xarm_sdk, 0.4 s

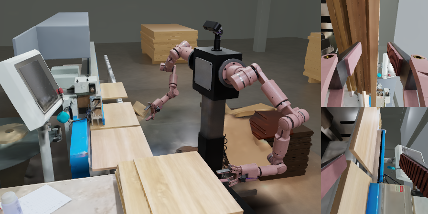R 328 -307 101, 78 60 -18, 14 11 98, 80. L 250 602 116, 99 -12 0, 0 0 100, 43. Camera 935 1679 923, -32 -88 -34, -94 34 0
right.set_servo_cartesian([328.3, -306.9, 101.2, 100.3, -0.1, 127.7])
right.set_gripper_position(834)
left.set_servo_cartesian([250.0, 602.2, 116.5, 89.9, 0.2, 82.8])
left.set_gripper_position(452)

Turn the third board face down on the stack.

right.set_servo_cartesian([328.5, -306.8, 101.4, 100.3, -0.1, 127.7])
right.set_gripper_position(848)
left.set_servo_cartesian([239.2, 602.6, 129.1, 90.0, 0.5, 82.9])
left.set_gripper_position(467)
